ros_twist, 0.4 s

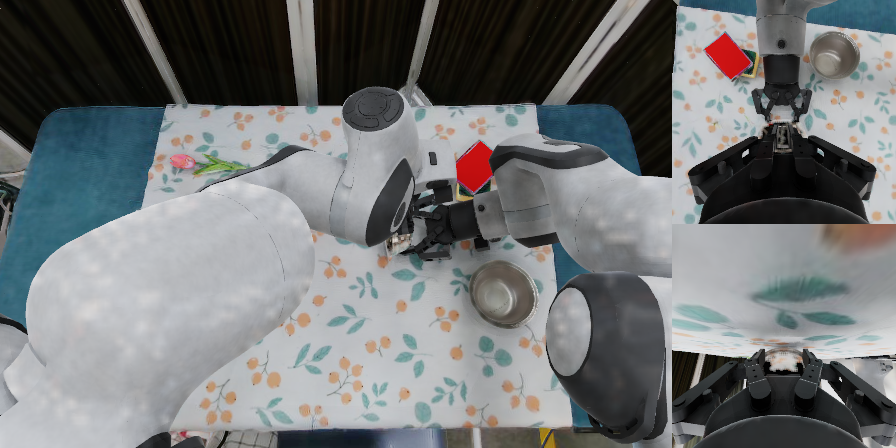R 540 -127 24, -11 87 -49, -99 -13 -1, 59. L 536 -115 141, 4 -27 -96, -99 -13 -1, 16. Camera 224 -1 843, 37 2 -93, 7 -100 1

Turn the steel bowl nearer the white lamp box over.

right_twist: {linear: {x: 0.000, y: -0.001, z: -0.003}, angular: {x: -0.03, y: -0.01, z: -0.01}}
right_gripper: {position: 0.074}
left_twist: {linear: {x: 0.006, y: -0.022, z: 0.022}, angular: {x: -0.10, y: -0.01, z: -0.01}}
left_gripper: {position: 0.016}
